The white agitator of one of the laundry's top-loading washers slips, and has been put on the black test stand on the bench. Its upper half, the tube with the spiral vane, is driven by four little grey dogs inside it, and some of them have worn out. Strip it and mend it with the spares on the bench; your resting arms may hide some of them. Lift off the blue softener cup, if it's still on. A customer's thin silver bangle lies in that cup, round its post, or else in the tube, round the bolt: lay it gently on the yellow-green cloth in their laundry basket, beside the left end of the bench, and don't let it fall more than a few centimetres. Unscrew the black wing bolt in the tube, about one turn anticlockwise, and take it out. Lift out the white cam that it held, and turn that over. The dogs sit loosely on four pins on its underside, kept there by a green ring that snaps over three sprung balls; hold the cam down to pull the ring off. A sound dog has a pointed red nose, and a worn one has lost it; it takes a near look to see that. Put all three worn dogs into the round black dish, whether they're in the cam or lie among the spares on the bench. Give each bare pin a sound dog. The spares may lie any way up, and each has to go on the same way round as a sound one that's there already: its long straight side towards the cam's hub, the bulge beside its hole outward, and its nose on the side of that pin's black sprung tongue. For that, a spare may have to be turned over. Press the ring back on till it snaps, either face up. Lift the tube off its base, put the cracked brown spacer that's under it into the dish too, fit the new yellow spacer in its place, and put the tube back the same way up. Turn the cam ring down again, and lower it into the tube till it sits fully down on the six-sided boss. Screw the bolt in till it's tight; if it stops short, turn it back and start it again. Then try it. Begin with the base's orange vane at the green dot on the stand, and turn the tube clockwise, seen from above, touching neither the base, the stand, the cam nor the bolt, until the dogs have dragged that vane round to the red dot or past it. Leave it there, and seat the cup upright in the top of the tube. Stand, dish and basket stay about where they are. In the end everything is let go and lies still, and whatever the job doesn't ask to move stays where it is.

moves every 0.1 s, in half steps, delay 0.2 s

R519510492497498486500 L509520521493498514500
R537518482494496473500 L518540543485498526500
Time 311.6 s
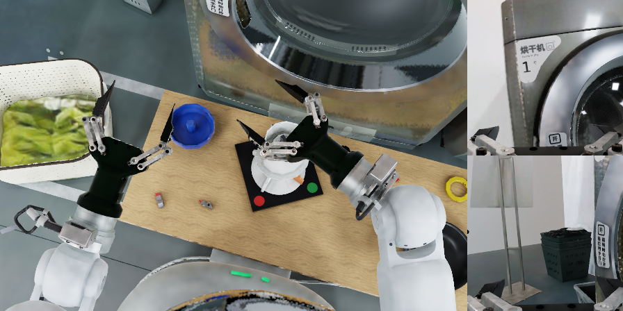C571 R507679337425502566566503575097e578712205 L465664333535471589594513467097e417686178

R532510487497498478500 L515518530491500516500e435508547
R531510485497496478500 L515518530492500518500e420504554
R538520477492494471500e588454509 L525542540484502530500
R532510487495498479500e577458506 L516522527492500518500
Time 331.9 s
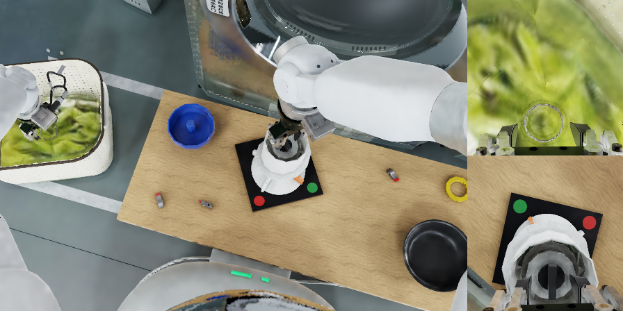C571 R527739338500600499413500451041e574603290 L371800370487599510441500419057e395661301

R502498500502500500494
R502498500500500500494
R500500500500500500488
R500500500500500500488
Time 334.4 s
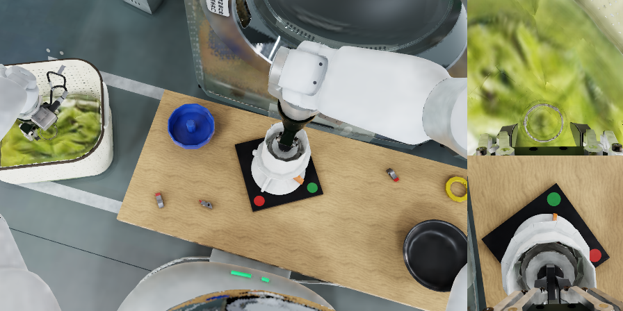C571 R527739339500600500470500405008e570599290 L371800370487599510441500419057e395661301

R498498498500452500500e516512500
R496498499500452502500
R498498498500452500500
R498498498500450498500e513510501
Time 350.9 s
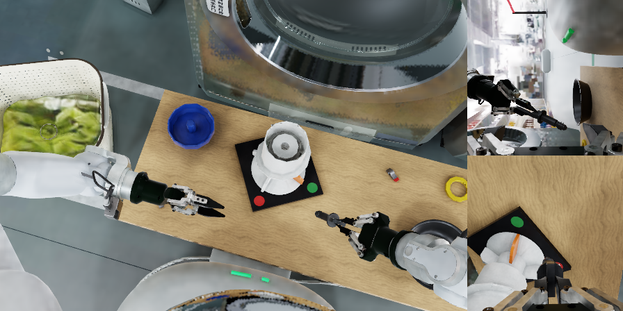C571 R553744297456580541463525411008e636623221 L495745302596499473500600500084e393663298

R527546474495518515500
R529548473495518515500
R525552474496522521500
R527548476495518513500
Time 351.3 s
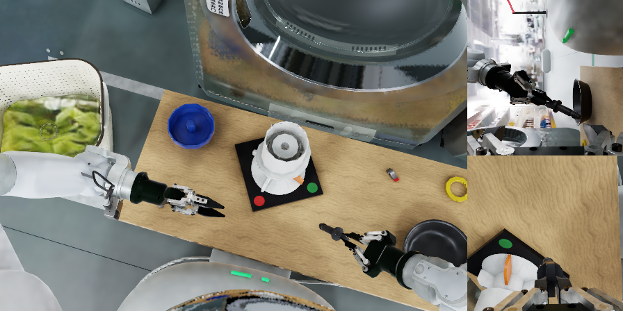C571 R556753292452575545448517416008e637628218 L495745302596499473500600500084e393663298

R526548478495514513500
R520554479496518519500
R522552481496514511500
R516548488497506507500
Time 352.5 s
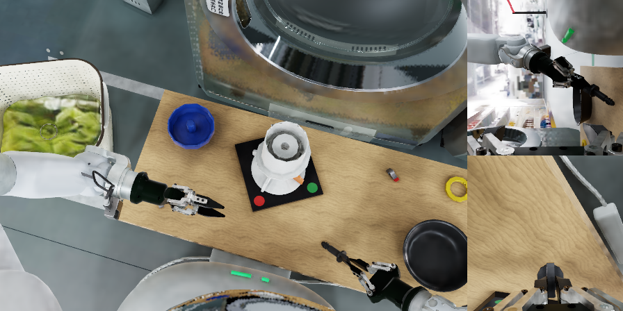C571 R563778282446566551431500428008e635644224 L495745302596499473500600500084e393663298

R506518499e499516486
R509516502
R510518500
R508516500
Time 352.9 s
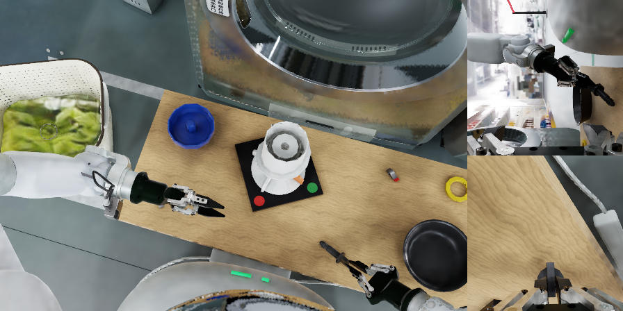C571 R564780282446566551431500428008e634647224 L495745302596499473500600500084e393663298

R506510501
R507506503e500504490
R505504503e502504489
R507502503
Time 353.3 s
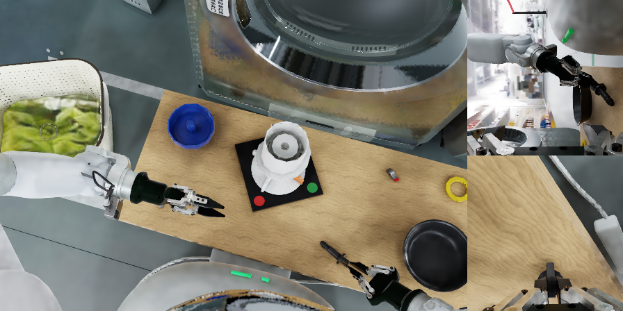C571 R564782281446566551431500427008e634648224 L495745302596499473500600500084e393663298

R507502503
R504502501
R504502501
R504502501
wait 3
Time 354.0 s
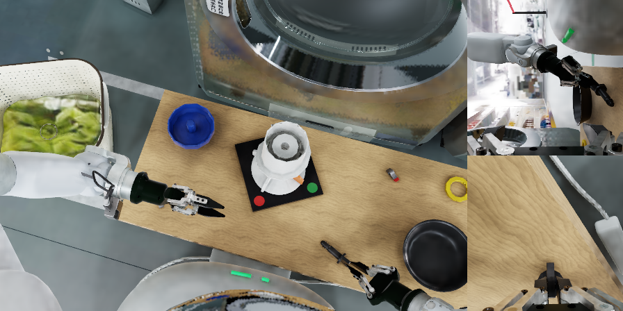C571 R565782281446567551431500427008e634648223 L495745302596499473500600500084e393663298

hold
R500500500500500500540
R500500500500500500540
R496498501500500500540
R496498501500500500528
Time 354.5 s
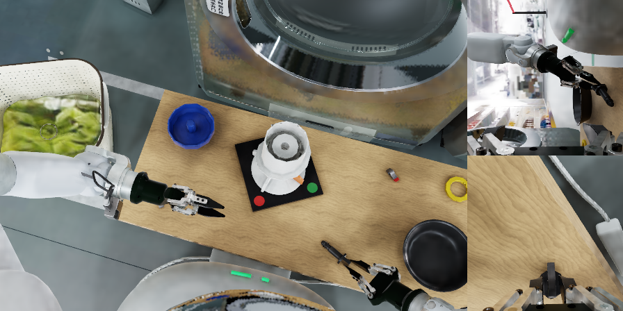C571 R565783281446567551431500428026e634648223 L495745302596499473500600500084e393663298

R496498501500500502517
R498498500500500502508
hold
hold
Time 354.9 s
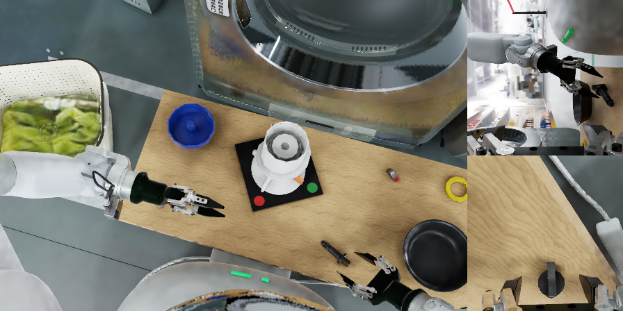C571 R565783281446567551431500428063e634648223 L495745302596499473500600500084e393663298

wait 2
R503476497
R507450492
R505446497498504498500
R500454500496506499500
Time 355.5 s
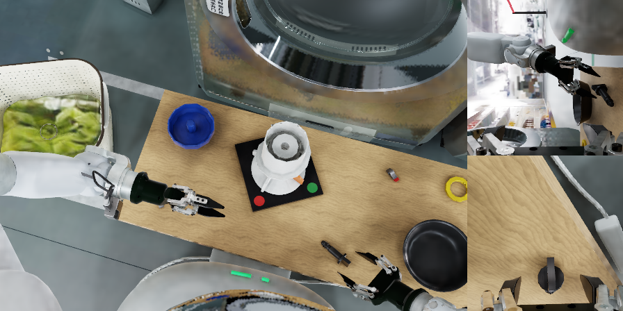C571 R565780281446567551431500427064e635646221 L495745302596499473500600500084e393663298

R487440515488508501500
R479424527482512500500
R464414551480518500500e503470458
R455418557475522499500e501484485
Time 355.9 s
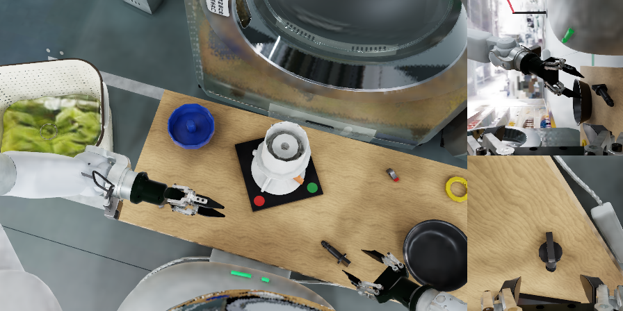C571 R566770282450572548428495431064e636638213 L495745302596499473500600500084e393663298

R449416566475520499500
R448418569477520497500
R447422567477520497500
R444422563477520497500
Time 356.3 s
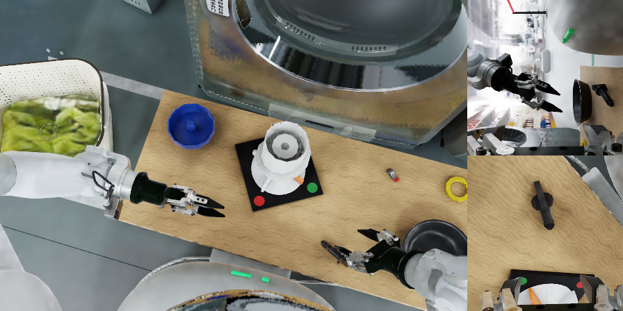C571 R559755293459582540417484447064e637634212 L495745302596499473500600500084e393663298

R449422566478520495500
R447424565480520492500
R449434566482520492500
R449442566479520490500
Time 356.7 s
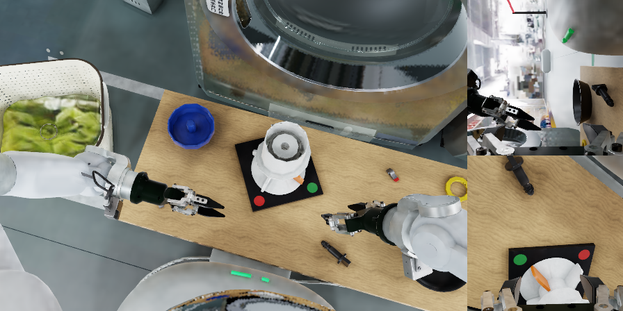C571 R551741304468590530408478468064e635632228 L495745302596499473500600500084e393663298

R454462570479522488500
R452476572483522489500
R471490545490514494500
R471496543490514492500
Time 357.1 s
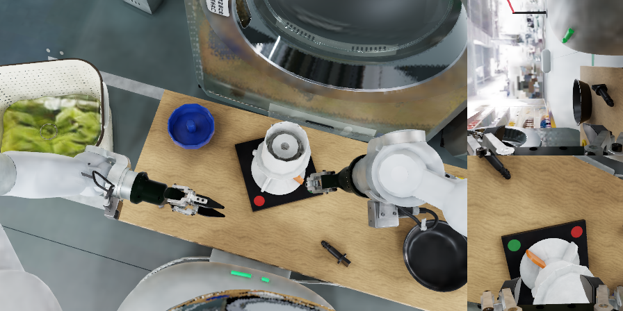C571 R542732316479596519403481489064e627628250 L495745302596499473500600500084e393663298

R468502552483524487500
R459496564485524487500
R463496557489520488500
R471498545492516490500
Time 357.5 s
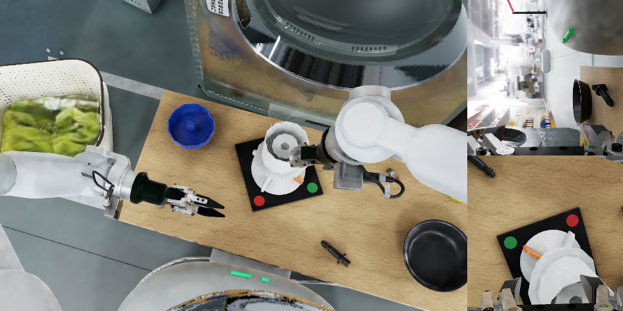C571 R536731325487599510401487506064e616626267 L495745302596499473500600500084e393663298

R484498528494508493500
R489498523497508495500
R488498521495510495500
R484498522495508495500
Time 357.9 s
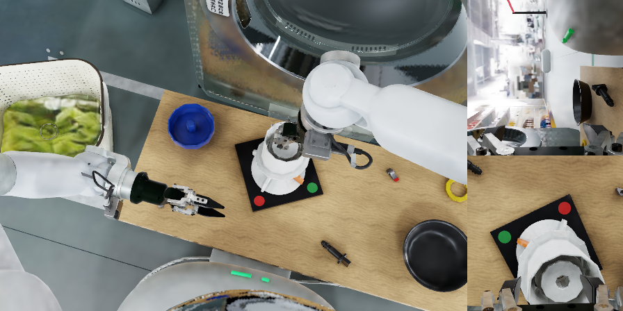C571 R531731332494600505402493516064e605626278 L495745302596499473500600500084e393663298

R488498519497506495500
R491500514497506495500
R490500512497506497500
R490500512497506497500
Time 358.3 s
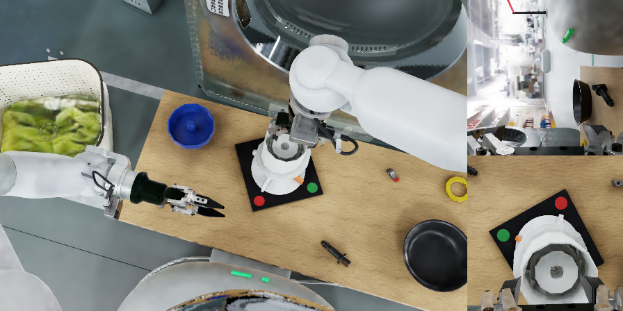C571 R529731336497600502403497522064e599625282 L495745302596499473500600500084e393663298

R492502512497506497500
R494502510e478488513
R497500503e487486507
hold
